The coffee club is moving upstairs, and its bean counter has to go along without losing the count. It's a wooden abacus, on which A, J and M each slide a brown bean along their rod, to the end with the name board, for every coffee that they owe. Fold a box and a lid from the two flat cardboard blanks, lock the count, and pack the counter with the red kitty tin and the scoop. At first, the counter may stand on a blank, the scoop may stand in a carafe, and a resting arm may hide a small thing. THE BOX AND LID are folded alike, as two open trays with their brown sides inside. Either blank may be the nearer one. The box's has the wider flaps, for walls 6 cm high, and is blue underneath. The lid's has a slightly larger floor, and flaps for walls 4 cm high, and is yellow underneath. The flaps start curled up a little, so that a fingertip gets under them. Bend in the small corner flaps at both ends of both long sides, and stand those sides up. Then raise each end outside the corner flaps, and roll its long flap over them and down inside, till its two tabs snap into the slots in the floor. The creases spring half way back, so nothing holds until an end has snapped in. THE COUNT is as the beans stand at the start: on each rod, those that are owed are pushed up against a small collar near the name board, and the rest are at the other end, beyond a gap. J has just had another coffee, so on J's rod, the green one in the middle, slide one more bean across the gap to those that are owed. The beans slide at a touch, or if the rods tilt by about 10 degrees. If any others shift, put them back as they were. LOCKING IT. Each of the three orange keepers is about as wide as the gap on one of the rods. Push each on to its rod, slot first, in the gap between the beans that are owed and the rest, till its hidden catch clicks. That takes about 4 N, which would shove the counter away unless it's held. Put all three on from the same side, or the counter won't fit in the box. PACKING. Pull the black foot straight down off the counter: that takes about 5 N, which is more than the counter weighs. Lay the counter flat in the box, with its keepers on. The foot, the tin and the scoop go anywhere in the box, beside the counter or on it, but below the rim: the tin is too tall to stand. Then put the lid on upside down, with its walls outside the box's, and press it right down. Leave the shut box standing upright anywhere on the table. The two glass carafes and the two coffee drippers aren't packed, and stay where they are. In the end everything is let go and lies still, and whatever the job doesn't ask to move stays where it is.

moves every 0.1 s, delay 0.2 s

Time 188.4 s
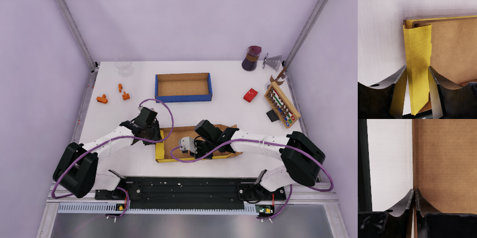C560 R517733334444583495495503600003 L474736353523587544596473503031

R497505517504507500498 L500501515514493520500
R497505517504507500498 L499501517510494522495
R497505517504507500498 L499498518509495524495
R496505516504507500498 L498492517510495515494
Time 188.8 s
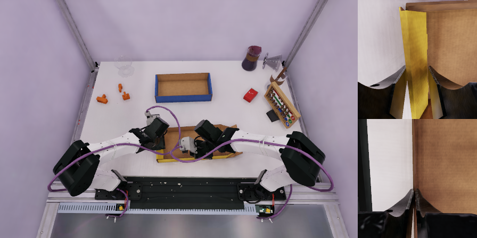C560 R517733334444583495495503600003 L474740352505587549600493502030

R496505516504506500498 L496492517510495507500
R496505516504507500498 L496493516511495500495
R497505517504507500498 L497493516510496497500
R497505516504507500498 L497493515510496497490
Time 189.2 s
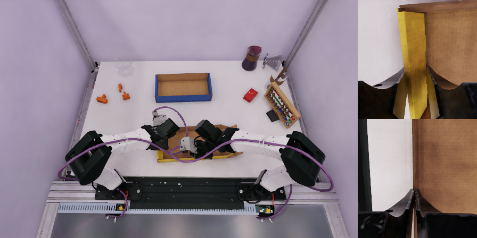C560 R517733334444583495495503600003 L474739352494587550600506502026

R497505516504507500498 L496493515510496497490
R496505516504506500498 L496493515509497498487
R497505516504507500498 L498493515509497498491
R497505516504507500498 L497493514509498498485
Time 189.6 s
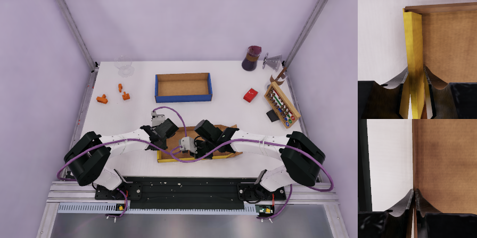C560 R517733334444583495495503600003 L473739352494586550600505503016

R497505516504507500498 L497492514509498498486
R497505516504507500498 L499493514509499498490
R497505516504506500498 L500493513508500498493
R497505516504506500498 L500493513508500498493
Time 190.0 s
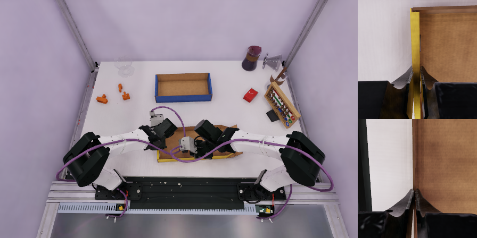C560 R517733334444583495496503600003 L472739353493586551600505505008

R497505516504506500498 L500493513508500498493
R497505516504506500498 L500493513508500498493
R497505516504506500498 L500493513508500499493
R497505515504506500498 L500493512508500499493
R496505515504506500498 L500493512507500499493
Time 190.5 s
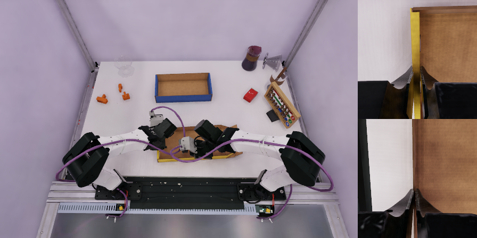C560 R517733334444583495496503600003 L472739353494586551600503505008

R497505515504506500498 L500493512507500500493
R497505516504506500498 L500493512507500500493
R497505516504506500498 L500493513507499500493
R497505516504506500498 L500493513507500500493
R497505515504506500498 L500493512507500500493
R497505516504506500498 L500493512507500500493
R497505515504506500498 L500493512507500500493
R497505516504506500498 L500493512507500500493
R496505515504506500498 L500493512507500500493
R497505516504506500498 L500493512507499500493
R497505515504506500498 L500493512507499500493
R497505515504506500498 L500494510506499500493
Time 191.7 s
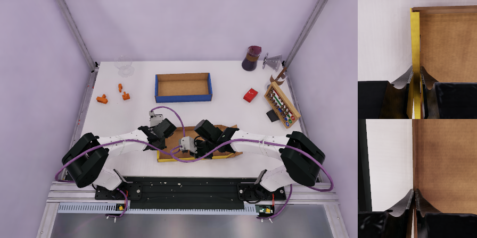C560 R516733334444583496496503600003 L472739353495585552600503504008

R497505515504505500498 L500494509506498500493
R497505515504505500498 L500494509505498499493
R497505515504505500498 L500494509505498499493
R497505514504505500498 L500494509505498500493
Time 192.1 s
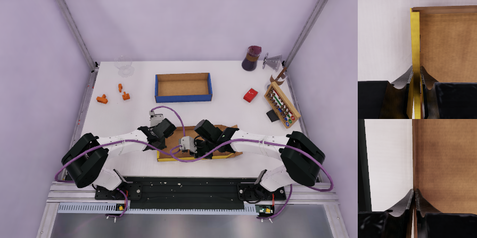C560 R516733334444583496497503600003 L472739354495585553600503504008

R497505514504505500498 L500494508505498500493
R497505514504505500498 L500494508505498500493
R499504509504505500498 L500495508505498500493
R499502503504505500498 L500495508505498500493
R500501503504505500520 L500495508505498499493
R500499504504505500520 L500495507504497499493
R505485506503504501520 L500497506504497499493
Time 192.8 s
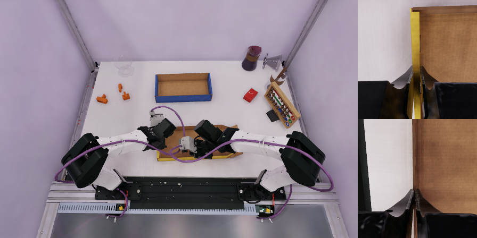C560 R517733334444583498498501600004 L472739354496584554600503503008

R505465513505504504500 L501499503503497499493
R502461515506504505500 L501500503503497498493
R506454518506506506500 L502502502503496498493
R508454521505508507500 L502503501503496498493
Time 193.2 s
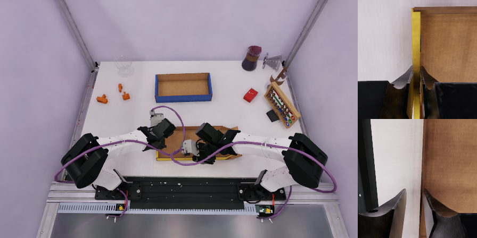C560 R523733330450586495498505600025 L471739354495584555600505502008

R514458527503515507500 L502503501502496498493
R517462532502520507500 L502503501502496498493
R518467535501524507500 L502503501502496498493
R519471536501526507500 L502503501502496498493
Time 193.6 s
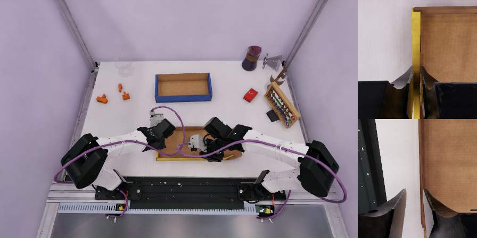C560 R530726332451587496507508599025 L471739355495583555600505502008

R519472537501527507500 L502503501502496498493
R519471538502527507500 L502503501502496498493
R519472539503527507500 L502503501502496498493
R519474540503527506500 L502503501502496498493
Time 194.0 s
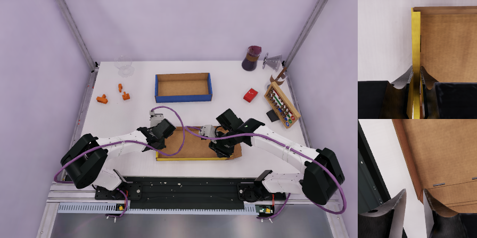C560 R543724337454589501534516593025 L471739355495583555600504502008

R520477539504527505500 L502503501502496498493
R520479539504527505500 L502503501502496498493
R520482538504527504506 L502503501502496498493
R521485538504527503506 L502503501502496498493
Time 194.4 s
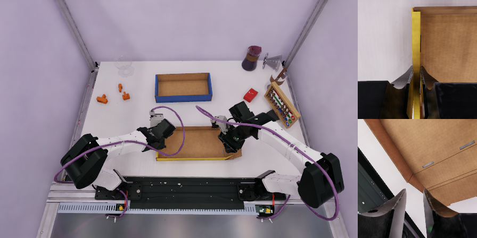C560 R553722341456590506557522579025 L471739355495583556600504502008

R522487539504527503507 L502503501502496498493
R523490540504527502500 L502503501502496498493
R524492541504528501505 L502503501502496498493
R525492541504527500500 L502503501502496498493
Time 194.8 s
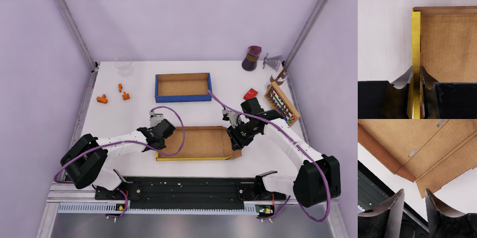C560 R562722344460591510575527560032 L471739355496583556600504502008

R527492542505527499505 L502503501501496498493
R530493543505528498500 L502503501501496498493
R530494542505527497500 L502503501501496498493
R529494541506524496500 L502502501501496498493
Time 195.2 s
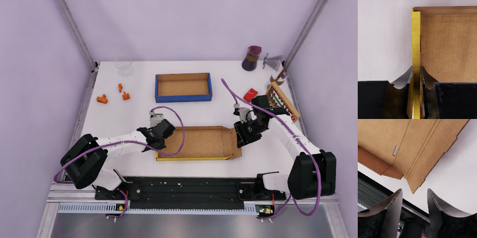C560 R569724347462592511586531540037 L471739355496583556600504502008

R526493539507521495500 L502502501501496498493
R520492537509515495500 L502502501501496498493
R519492536510513495505 L502503501501496498493
R518492535510512495505 L502503501501496498493
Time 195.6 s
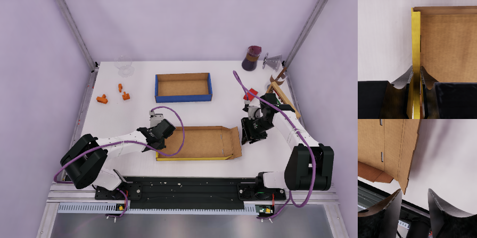C560 R576725350466593512593532517038 L471739355496583556600504502008

R520492535510512494500 L502502501501496498493
R520492535510511494500 L502503501501496498493
R520492535510511494500 L502502501501496498493
R521492535510511494500 L502502501501496498493
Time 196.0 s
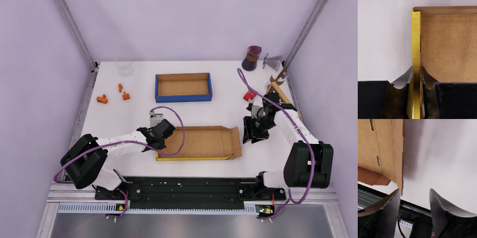C560 R578726350468594513594531510043 L471739355496583556600504502008

R519492534510510494500 L502503501501496499493
R517492533510508494500 L502502501501496498493
R514491531511506494500 L502502501501496498493
R513491531511505495500 L502502501501496498493
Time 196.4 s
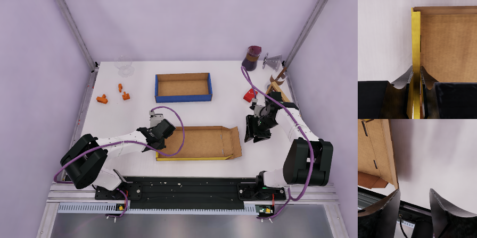C560 R580726352469594513595531503043 L471739355496583556600504502008

R513491530512505495500 L502503501501496498493
R513491530512504495500 L502502501501496498493
R513491530512504495500 L502502501501496499493
R512491530512504495500 L503502501501497499493
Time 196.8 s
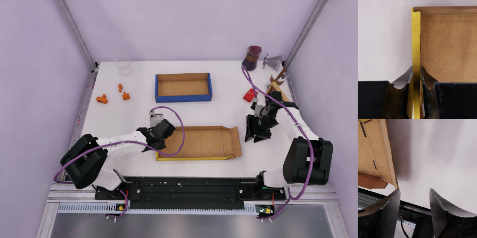C560 R581726352469594512595531502043 L471739355495583556600504502008

R512491530512504495500 L503502501501497499493
R512491530512504495500 L503502501501497498493
R512491530512504495500 L503502501501497499493
R512491530512504495500 L503502501501497499493
R511492528511503495500 L503502501501497499493
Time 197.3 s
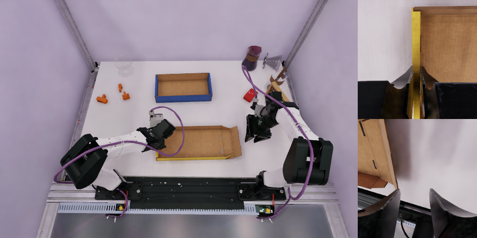C560 R581726352470594513595531502043 L471739355495583556600504503008

R508495523509502496500 L503502501501497498493
R505497517507501497500 L503502501501497498493
R504499512505501498500 L503502501501497499493
R503499511505500499500 L503502501501497499493
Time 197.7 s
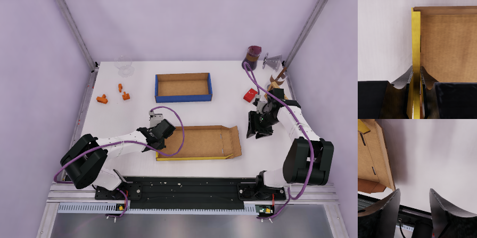C560 R583724356473595518596527501043 L471739355495583556600504503008

R502499511505500499500 L503502501501498499493
R502499511505500499500 L503502501501498498493
R502499511505500499500 L503502501501498498493
R502499511505500499500 L503502501501498499493
R502499511505500499500 L503502501501498499493
R502499510504500499500 L503502501501498499493
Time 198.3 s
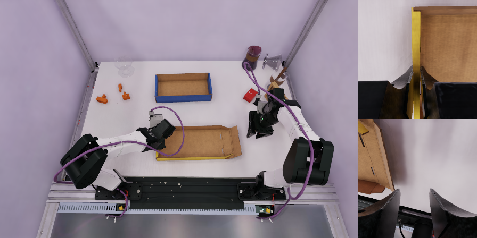C560 R583724356474595519596527501043 L471739355495583556600504503008

R501499507503500499500 L503502501501498499493
R501499504 L503502501501498499493
R500500502 L503502501501498499493
L503502501501497499493
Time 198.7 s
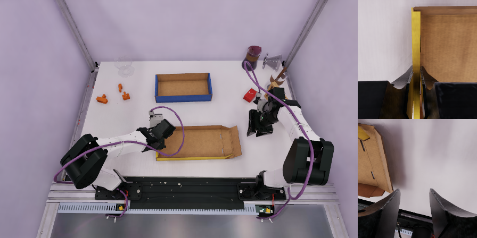C560 R584724358474594522597526501043 L471739355495583556600504503008

L503502501501497499493
L503502501501497499493
L503502501
L503502501
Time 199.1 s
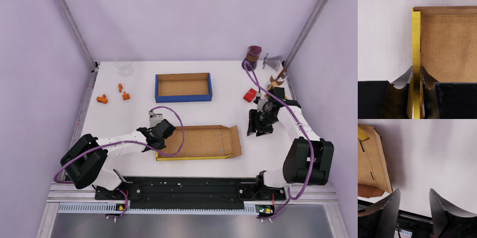C560 R584724359475594522597526501043 L471739355494583556600504504008

L503502502
L503502502
L503502501
R497512499500500498500 L503502501
R494524498500501496500 L503502501
R492535497500501494500 L503502501
R490543494499501493500 L503502501
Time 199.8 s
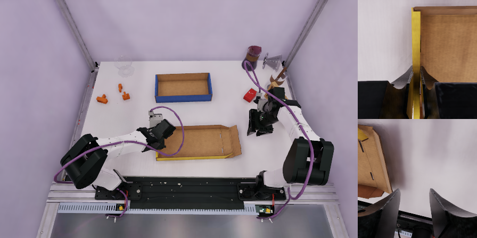C560 R584725360476594524597524501043 L471739355494583556600504504008

R488536497500502498500 L503502501
R486528500500502503500 L503502502
R482515501501502511500 L503502501
R477507500500501518500 L503502501
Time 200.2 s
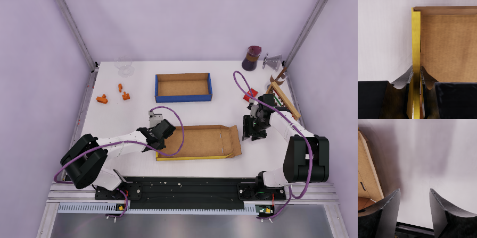C560 R581736357480595522598521500043 L471739355494583556600504504008

R472502497499500524505 L503502501
R471499495498499528505 L503502501
R471498493497499530507 L503502501
R469497491497498531500 L503502501
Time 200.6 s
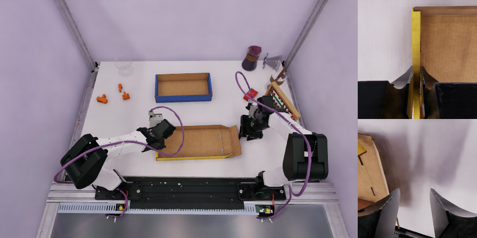C560 R576736359469592524595532499045 L471739355494583556600504504008

R468497491498497530500 L503502502
R469497491498497526500 L503502501
R472497491499497523500 L503502501
R478497492499497517500 L504502501
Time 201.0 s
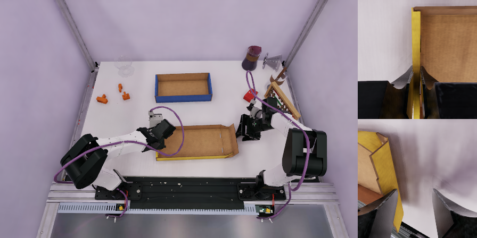C560 R570736359447581524583555497050 L471739355494583556600504505008

R479497491498498516500 L504502501
R479496491498498516500 L504502501
R477497490497498518500 L504502502
R475496488496497519500 L504502501
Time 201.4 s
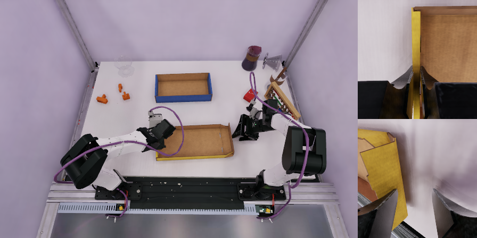C560 R568736360441577526579561498050 L470739355493583556600504506008

R474496486496497519500 L505502501
R476495485495497517500 L506502501
R477495483495496516500 L507501501
R478495483495496515500 L508501501500502497493
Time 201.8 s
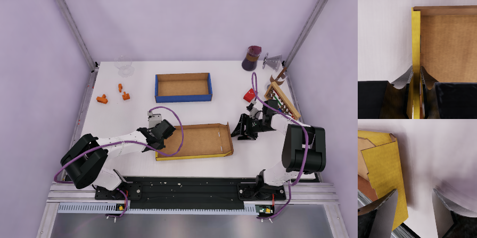C560 R567737362438573528576565498050 L470739355492582556600505507008

R478495482494496514500 L508501501500502497493
R479495482494496514500 L508501501500502497493
R479495482494496513500 L509501501500502497493
R479494482494496513500 L509501501500502497493
